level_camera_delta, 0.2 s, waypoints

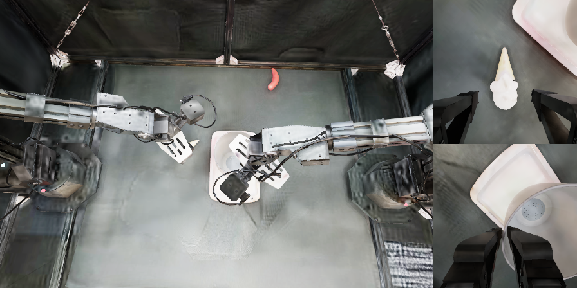R 105 667 187, -2 100 4, -72 -4 69, 5. L -97 697 266, 23 96 18, 62 0 -78, 60. Camera 769, 1 93 36, 100 -1 0

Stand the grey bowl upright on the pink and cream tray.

R503512500500499499529 L499502501499500500501
